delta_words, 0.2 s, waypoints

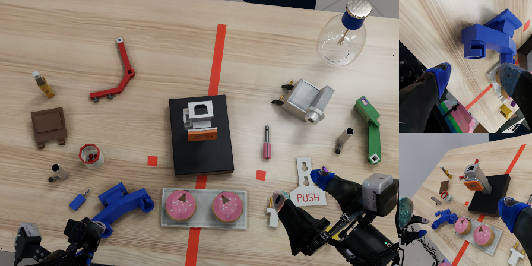R 139 652 145, -64 22 73, 70 57 44, 90. L -186 841 87, 30 81 50, 40 -58 71, 53. Camera 895, 0 95 32, 100 0 0

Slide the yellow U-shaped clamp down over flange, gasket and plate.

R right 0 tipaway 0 open 1 L right 2 down 6 away 5 tipaway 0 close 1
